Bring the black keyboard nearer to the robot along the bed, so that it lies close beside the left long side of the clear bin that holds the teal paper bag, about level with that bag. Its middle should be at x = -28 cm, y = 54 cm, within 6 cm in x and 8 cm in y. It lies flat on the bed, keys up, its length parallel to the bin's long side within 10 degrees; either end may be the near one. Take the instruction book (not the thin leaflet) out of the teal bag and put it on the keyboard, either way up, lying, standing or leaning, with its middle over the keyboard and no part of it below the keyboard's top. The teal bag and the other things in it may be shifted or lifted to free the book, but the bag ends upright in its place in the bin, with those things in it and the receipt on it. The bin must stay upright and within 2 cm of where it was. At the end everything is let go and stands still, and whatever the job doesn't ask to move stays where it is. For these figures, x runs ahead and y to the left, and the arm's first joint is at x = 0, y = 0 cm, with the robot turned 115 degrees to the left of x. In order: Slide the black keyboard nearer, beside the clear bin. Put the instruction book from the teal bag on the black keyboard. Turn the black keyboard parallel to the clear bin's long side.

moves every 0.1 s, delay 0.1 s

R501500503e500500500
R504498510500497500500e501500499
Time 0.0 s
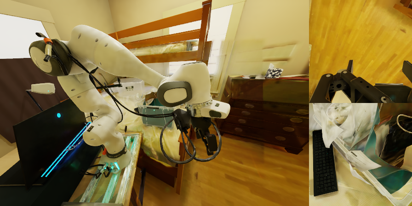C527 R547594313520596483502517599088e422497348

R508496522500494501500e502500498
R512494537500490501500e504500497
R516490552501487502500e506500496
R518487565501483503500e508500496
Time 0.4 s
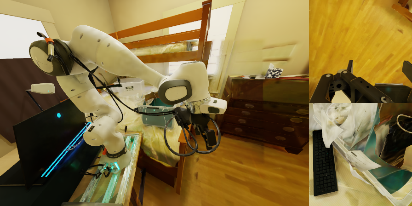C527 R549594320521596484496517598088e422497347

R518485577501480504500e511500495
R516483589501477505500e514500496
R511482600502474506500e516500496
R504481610502472506500e518500498
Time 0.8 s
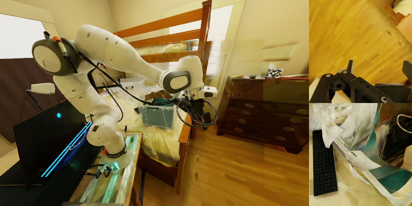C527 R553590345522597489475517595088e423497346

R496479618501469506500e519500500
R485478624501468506500e519500503
R473477629500466507500e520500506
R461476631500465507500e520500508
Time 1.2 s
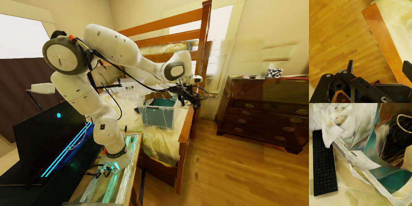C527 R551584383520598496446515583088e427497346

R448475630499464507500e519501511
R435475627499463507500e518501514
R423474621498463507500e516501517
R412474614498463507500e513501520
